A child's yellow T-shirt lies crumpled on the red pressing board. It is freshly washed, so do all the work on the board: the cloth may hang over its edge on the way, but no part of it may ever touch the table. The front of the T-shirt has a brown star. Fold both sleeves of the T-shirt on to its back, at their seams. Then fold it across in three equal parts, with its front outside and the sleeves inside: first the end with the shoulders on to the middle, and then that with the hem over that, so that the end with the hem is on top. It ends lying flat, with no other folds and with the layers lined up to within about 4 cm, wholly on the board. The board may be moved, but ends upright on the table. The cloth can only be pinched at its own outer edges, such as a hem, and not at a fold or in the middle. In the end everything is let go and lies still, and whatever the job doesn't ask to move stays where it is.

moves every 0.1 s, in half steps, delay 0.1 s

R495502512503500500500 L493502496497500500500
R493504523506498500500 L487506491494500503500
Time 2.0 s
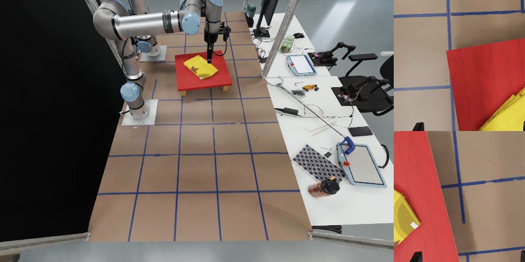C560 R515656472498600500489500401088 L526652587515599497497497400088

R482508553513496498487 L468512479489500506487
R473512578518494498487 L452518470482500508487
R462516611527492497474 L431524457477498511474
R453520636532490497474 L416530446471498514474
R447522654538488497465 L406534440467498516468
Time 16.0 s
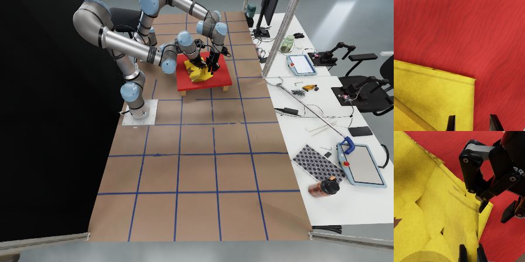C560 R503691500530588537586492450012 L520709507484598489557500418034

L498506496
L499506499
L499504499
hold
hold
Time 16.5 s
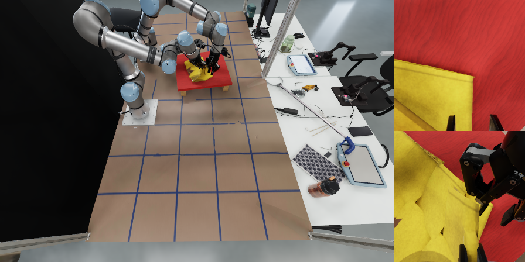C560 R503691500530588537586492450012 L519709506483598488556500417034

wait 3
L494508497
L488516495
L481530491
L475542489
L477540490
L481536491
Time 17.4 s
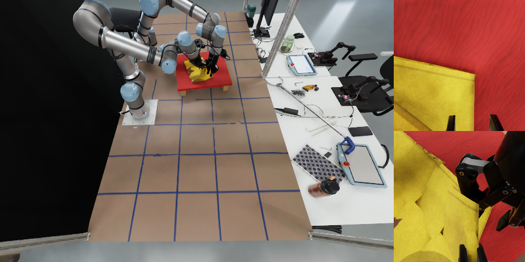C560 R503691500530588537586492450012 L517713505483598488556500417034

L488524495
L493516496
L496510499
L499506499
hold
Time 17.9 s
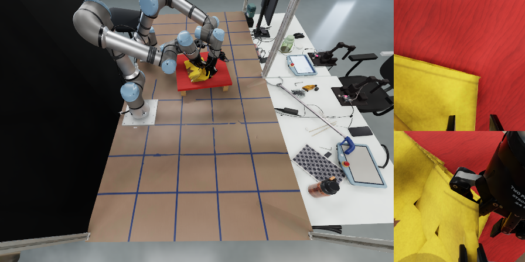C560 R503691500530588537586492450012 L516716504483598488556500417034

hold
L500502500
L500504500
L499506499
L499506499
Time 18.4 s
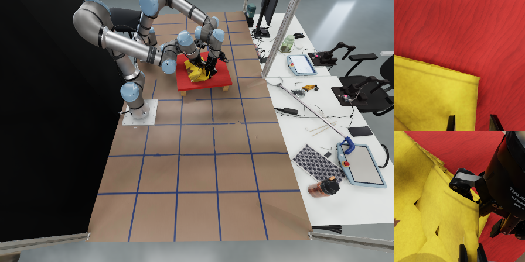C560 R503691500530588537586492450012 L516717504483598488556500417034

L499508499
L499508499
L499508499
L499508499
L497506500
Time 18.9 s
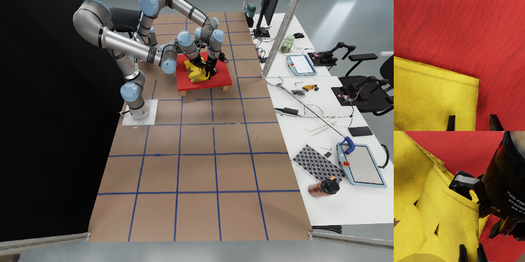C560 R503691500530588537586492450012 L515718504483598488556500417034

L497506500
L497508500
L500500500
L500500500
L500498500
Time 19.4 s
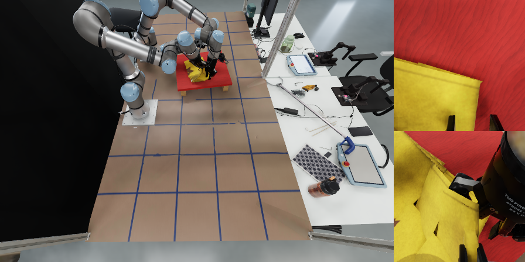C560 R503691500530588537586492450012 L515718504483598488556500417035

L500496500
L500494500
L500494500
L501490501
L503488500
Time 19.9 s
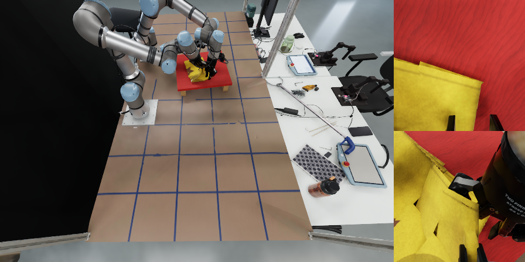C560 R503691500530588537586492450012 L515718504483598488556500417035

L503488500500500500466
L503490500500500500466
L503492500499500499466
L503492500
L503494500499500499475
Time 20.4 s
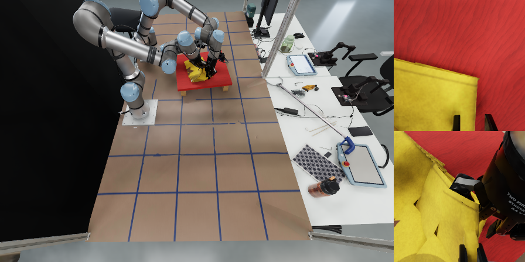C560 R503691500530588537586492450012 L515718504482598488556500417012

L501494501500500500489
L501494501500500500489
L501496501500500500489
hold
hold
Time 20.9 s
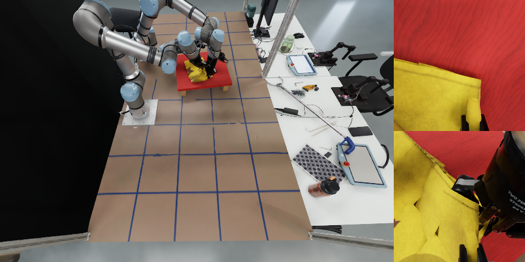C560 R503691500530588537586492450012 L515717504483598488556500417012

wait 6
R500494500 L499494501
R499486501 L499486504
R499470507 L498464509
R499454510500498500490 L498444511
R497432521500490497490 L496414526500498500490
